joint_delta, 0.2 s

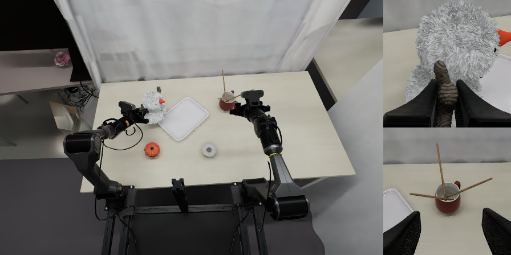R joints 1 58 -50 0 30 -2, 323 -281 306, 84 5 -55, 6 -100 0, 63. L joints 2 104 -39 52 -43 -35, 413 197 146, 76 -51 -41, -49 -86 15, 17. Camera -187 -41 1041, 48 -1 -88, -4 -100 -1

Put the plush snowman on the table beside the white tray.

R500500500500500500499 L549488511509474505483
